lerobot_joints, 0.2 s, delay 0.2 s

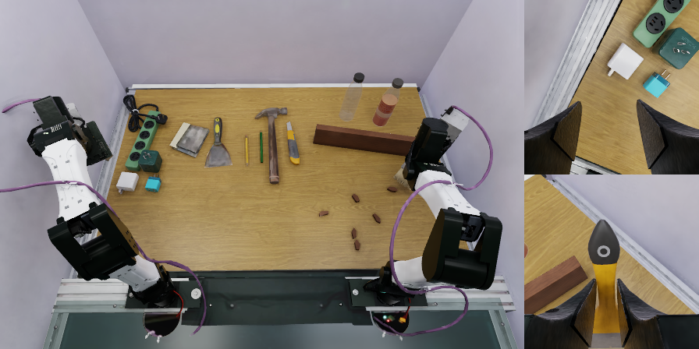R joints -11 81 46 12 31 12, 383 -465 168, 67 -66 -33, -70 -72 1, 20. L joints 30 88 84 -52 0 0, 316 491 193, 48 28 -83, 51 -86 0, 57. Camera -163 35 942, 50 0 -87, -1 -100 0
{"right_j1.pos": -11.0, "right_j2.pos": 80.8, "right_j3.pos": 46.3, "right_j4.pos": 12.0, "right_j5.pos": 30.9, "right_j6.pos": 11.6, "right_grip.pos": 25, "left_j1.pos": 29.8, "left_j2.pos": 87.8, "left_j3.pos": 83.9, "left_j4.pos": -51.9, "left_j5.pos": -0.2, "left_j6.pos": -0.1, "left_grip.pos": 69}

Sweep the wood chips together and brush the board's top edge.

{"right_j1.pos": -9.2, "right_j2.pos": 84.1, "right_j3.pos": 36.0, "right_j4.pos": 40.7, "right_j5.pos": 34.9, "right_j6.pos": 5.3, "right_grip.pos": 0, "left_j1.pos": 29.8, "left_j2.pos": 87.8, "left_j3.pos": 83.9, "left_j4.pos": -51.9, "left_j5.pos": -0.2, "left_j6.pos": -0.1, "left_grip.pos": 68}
